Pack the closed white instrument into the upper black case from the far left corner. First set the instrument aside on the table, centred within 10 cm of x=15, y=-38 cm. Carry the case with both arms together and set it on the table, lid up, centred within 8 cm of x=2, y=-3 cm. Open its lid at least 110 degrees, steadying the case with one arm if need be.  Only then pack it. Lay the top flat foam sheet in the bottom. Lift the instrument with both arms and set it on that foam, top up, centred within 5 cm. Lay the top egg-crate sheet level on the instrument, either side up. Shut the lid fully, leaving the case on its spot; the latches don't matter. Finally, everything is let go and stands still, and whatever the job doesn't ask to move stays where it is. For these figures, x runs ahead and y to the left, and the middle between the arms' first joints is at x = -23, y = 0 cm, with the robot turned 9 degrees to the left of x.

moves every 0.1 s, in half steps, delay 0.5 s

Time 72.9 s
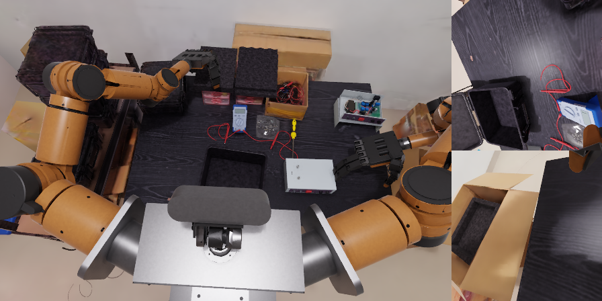C565 R650770345532584456568447449150e667660356 L483739446532585458467552579114e401650373

L498524504
L498530504
L498522504
L499518497
L500516491
L498510481
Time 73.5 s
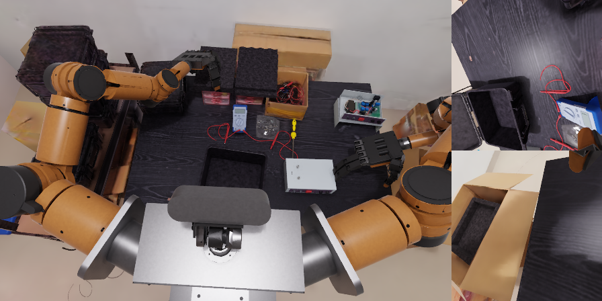C565 R650770345532584456568447449150e667660356 L483741446532585458467552579136e401651373

L497504474e481502506
L498500472e479502507
L499502479
L497500479
L497500474
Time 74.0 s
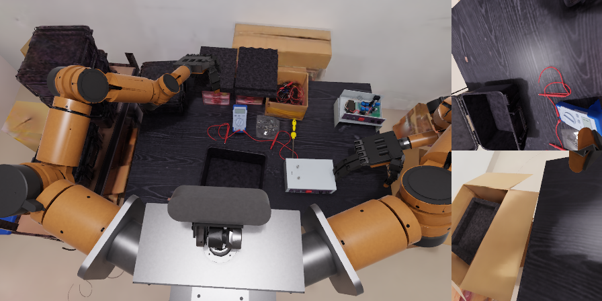C565 R650770345532584456568447449150e667660356 L483746445532585458467552579136e401655374

L498500472
L498500481
L498500481
L497500474e484504505
L497500471e482506504
